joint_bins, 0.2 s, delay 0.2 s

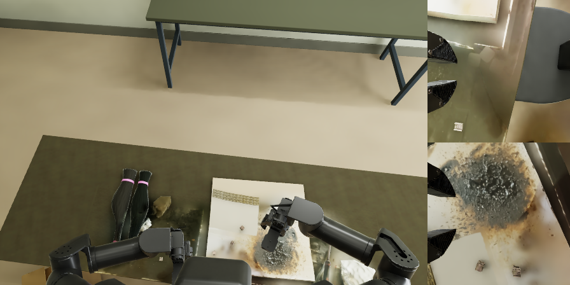R joints -53 -68 79 -121 30 -7 74, 321 -242 137, 0 -1 -100, 47 88 -1, 46. L joints -40 52 -83 -122 -51 -11 -77, 229 125 62, 0 -1 -100, -9 100 -1, 24. Camera 27 4 1374, 50 0 -87, 0 -100 1

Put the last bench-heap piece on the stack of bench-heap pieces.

128 128 128 128 128 128 128 111 128 145 128 127 124 116 144 60
